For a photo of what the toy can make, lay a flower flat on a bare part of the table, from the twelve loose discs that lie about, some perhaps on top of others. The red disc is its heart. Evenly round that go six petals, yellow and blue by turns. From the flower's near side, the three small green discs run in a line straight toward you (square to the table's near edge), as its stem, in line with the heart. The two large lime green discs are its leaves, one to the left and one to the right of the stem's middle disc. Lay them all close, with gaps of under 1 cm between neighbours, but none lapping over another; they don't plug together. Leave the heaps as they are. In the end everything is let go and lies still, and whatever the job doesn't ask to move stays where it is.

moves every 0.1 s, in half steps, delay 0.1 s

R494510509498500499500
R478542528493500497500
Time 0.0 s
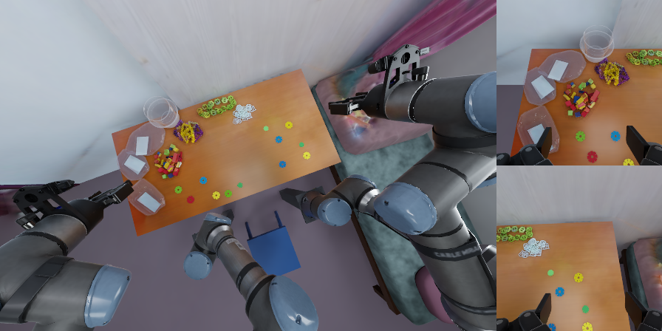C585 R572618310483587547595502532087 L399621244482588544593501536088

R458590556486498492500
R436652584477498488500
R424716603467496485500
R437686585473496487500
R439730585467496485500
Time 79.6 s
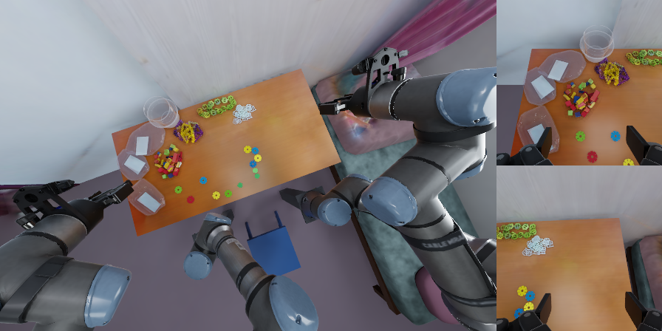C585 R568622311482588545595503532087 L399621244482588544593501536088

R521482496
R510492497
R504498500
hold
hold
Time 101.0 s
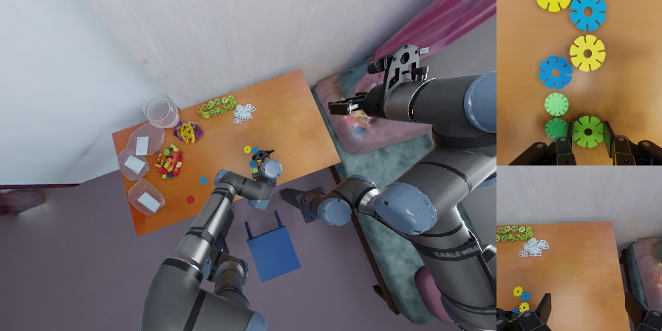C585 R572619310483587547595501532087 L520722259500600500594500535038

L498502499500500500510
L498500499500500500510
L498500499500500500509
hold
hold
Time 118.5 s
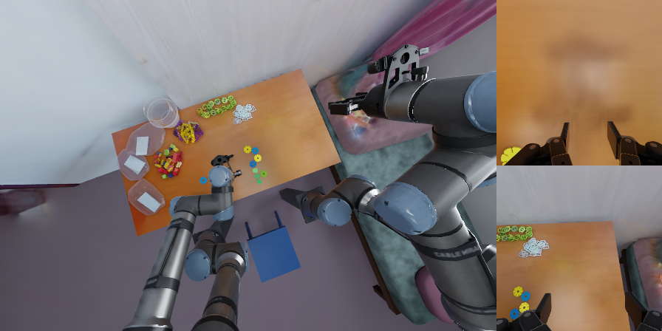C585 R572619310483587547595501532087 L470717252500600500594500535049

L273510410
L292514396
L317518387
L342520384
L367520386
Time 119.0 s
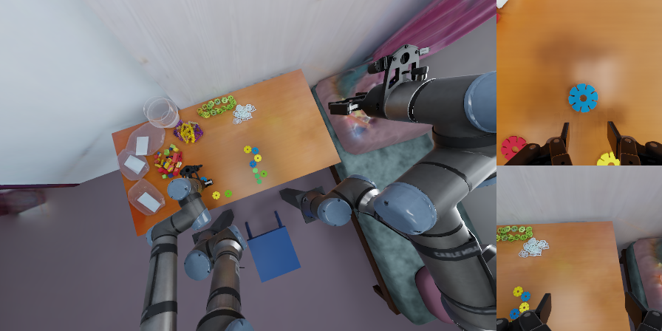C585 R572619310483587547595501532087 L436718239500600500594500535049

L392520394
L415518405
L438516423
L459514442
L476510462
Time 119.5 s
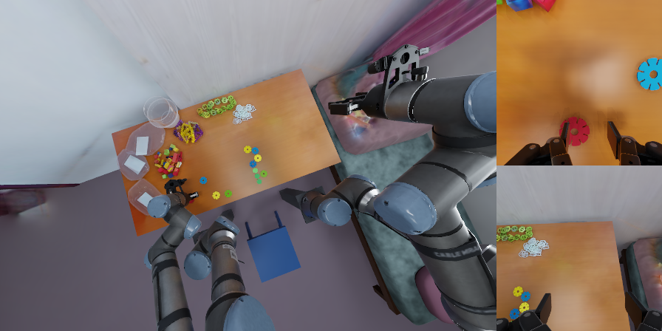C585 R572619310483587547595501532087 L420720224500600500594500535049

L488506478
L495504487
L499504493
L500502496
hold
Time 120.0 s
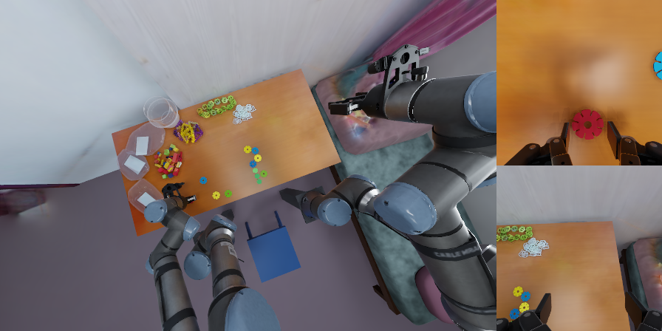C585 R572619310483587547595501532087 L417721221500600500594500535049

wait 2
L500508500
L500514500
L499518502
L499518502
L499514502
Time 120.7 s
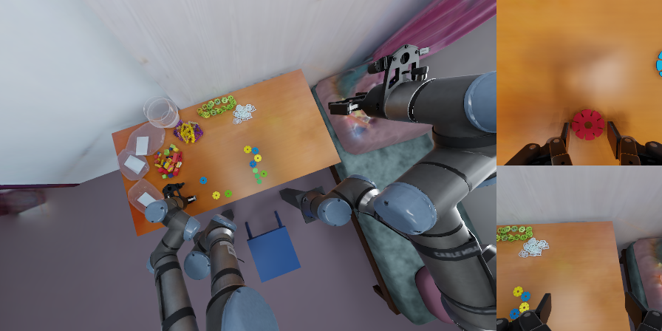C585 R572619310483587547595501532087 L417722221500600500594500535049

L499508502
L499504502
hold
hold
hold
